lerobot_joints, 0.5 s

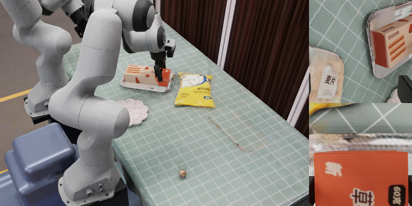R joints 38 34 2 -111 -19 146 52, 492 138 45, 13 -10 -99, -66 -75 -1, 85. L joints 34 -18 21 -162 -37 125 2, 269 419 170, 34 -52 -79, 42 -66 62, 84. Camera -175 -952 1029, 36 64 -68, 87 -50 0
{"right_j1.pos": 37.8, "right_j2.pos": 34.2, "right_j3.pos": 2.2, "right_j4.pos": -110.9, "right_j5.pos": -19.4, "right_j6.pos": 145.6, "right_j7.pos": 52.4, "right_grip.pos": 100, "left_j1.pos": 33.5, "left_j2.pos": -18.0, "left_j3.pos": 20.9, "left_j4.pos": -161.8, "left_j5.pos": -36.7, "left_j6.pos": 124.6, "left_j7.pos": 1.7, "left_grip.pos": 99}

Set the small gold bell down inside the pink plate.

{"right_j1.pos": 36.9, "right_j2.pos": 27.8, "right_j3.pos": 3.6, "right_j4.pos": -111.9, "right_j5.pos": -17.3, "right_j6.pos": 140.1, "right_j7.pos": 50.1, "right_grip.pos": 100, "left_j1.pos": 33.5, "left_j2.pos": -18.0, "left_j3.pos": 20.9, "left_j4.pos": -161.8, "left_j5.pos": -36.7, "left_j6.pos": 124.6, "left_j7.pos": 1.7, "left_grip.pos": 99}
